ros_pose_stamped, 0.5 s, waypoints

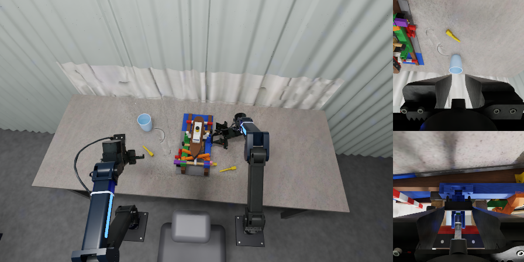R 457 -105 86, -3 79 -62, -99 5 10, 45. L 252 289 310, 57 7 -82, -12 99 1, 23. Camera -82 -27 1173, 47 2 -88, 4 -100 0
right_pose: {position: {x: 0.4574, y: -0.1052, z: 0.0863}, orientation: {x: -0.605, y: 0.666, z: 0.333, w: 0.283}}
right_gripper: {position: 0.0455}
left_pose: {position: {x: 0.2515, y: 0.2886, z: 0.3101}, orientation: {x: -0.057, y: 0.951, z: 0.021, w: 0.302}}
left_gripper: {position: 0.0229}

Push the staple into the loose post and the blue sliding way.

right_pose: {position: {x: 0.4581, y: -0.1018, z: 0.0839}, orientation: {x: -0.604, y: 0.665, z: 0.334, w: 0.286}}
right_gripper: {position: 0.0000}
left_pose: {position: {x: 0.2512, y: 0.2892, z: 0.3105}, orientation: {x: -0.057, y: 0.951, z: 0.021, w: 0.302}}
left_gripper: {position: 0.0239}
